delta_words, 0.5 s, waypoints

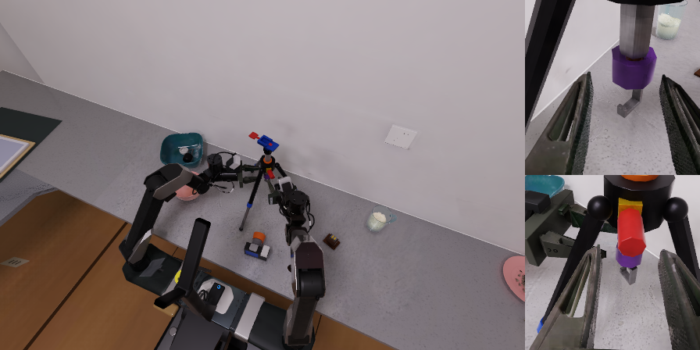R 49 863 594, -35 13 93, 93 -1 36, 34. L -15 937 685, 100 1 5, 5 0 -100, 42. Camera 1152, 0 81 59, 100 0 0

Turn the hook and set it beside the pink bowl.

R right 0 tipaway 0 close 1 L right 19 down 8 near 4 ccw 2 tipright 3 close 1
